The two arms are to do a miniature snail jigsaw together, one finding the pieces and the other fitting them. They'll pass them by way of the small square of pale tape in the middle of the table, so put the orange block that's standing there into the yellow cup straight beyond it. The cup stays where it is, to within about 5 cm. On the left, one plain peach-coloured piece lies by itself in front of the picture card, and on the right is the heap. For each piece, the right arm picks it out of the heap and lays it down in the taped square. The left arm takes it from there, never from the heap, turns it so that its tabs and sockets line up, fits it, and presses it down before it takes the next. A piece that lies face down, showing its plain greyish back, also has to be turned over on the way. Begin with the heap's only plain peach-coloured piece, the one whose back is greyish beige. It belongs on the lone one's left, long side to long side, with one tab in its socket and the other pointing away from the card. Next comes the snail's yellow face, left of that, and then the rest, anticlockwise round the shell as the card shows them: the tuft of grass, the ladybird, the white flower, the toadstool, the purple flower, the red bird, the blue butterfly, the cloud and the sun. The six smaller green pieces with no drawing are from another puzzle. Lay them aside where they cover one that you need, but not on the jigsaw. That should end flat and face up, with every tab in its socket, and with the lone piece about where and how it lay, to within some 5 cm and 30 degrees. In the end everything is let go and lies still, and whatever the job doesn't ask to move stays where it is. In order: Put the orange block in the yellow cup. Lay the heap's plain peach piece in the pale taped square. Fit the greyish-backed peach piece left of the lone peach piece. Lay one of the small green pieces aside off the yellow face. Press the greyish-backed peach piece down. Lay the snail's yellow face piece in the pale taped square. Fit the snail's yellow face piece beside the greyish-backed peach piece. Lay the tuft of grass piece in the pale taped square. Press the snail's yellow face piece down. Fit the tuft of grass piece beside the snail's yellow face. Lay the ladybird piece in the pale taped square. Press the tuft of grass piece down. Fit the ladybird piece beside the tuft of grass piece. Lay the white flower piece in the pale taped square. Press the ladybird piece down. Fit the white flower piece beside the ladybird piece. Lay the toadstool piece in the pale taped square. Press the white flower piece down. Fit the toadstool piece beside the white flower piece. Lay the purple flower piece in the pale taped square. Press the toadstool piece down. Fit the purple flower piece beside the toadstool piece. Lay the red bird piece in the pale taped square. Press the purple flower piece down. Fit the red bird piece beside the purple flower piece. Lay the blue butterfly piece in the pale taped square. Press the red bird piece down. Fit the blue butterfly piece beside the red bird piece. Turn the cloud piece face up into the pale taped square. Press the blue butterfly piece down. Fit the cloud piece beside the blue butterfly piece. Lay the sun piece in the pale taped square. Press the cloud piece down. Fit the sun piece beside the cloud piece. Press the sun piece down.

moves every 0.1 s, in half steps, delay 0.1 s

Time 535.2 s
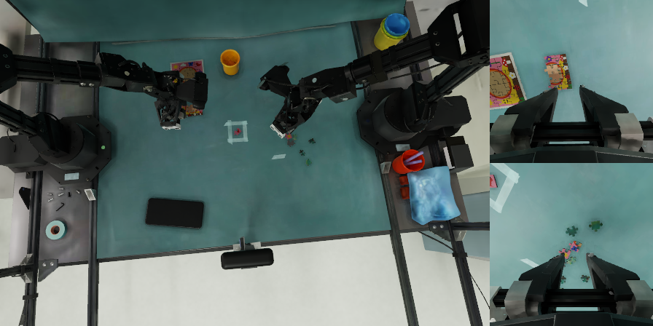C577 R540707324496600499581504558029 L465704333516599504484506402030

R566514507501550492500 L622494455503570518500
R556516506501540492500 L622496457503568516500
R540518507501524492500 L613498460501560514500
R526516506501510492500 L603502462501554512500
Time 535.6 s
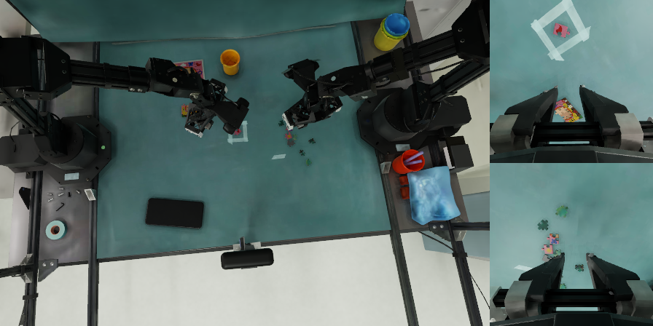C577 R548706325496600499593504536029 L482704327506600501449504414030

R518516503501504492500 L583506468499540508500
R516516503501502492500 L564510473500530506500
R516518503503502492500 L544520481500516502500
R516516503503500492500 L529530486500508498500
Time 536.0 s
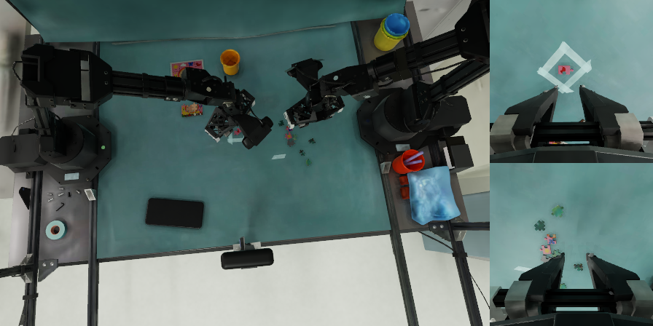C577 R548706325496600499594504533029 L495708323499600500430499428030

R514516503501500492500 L519518489500506496500
R510512501 L517498491500504496500
R506508500 L513488491
R504504502 L513484489
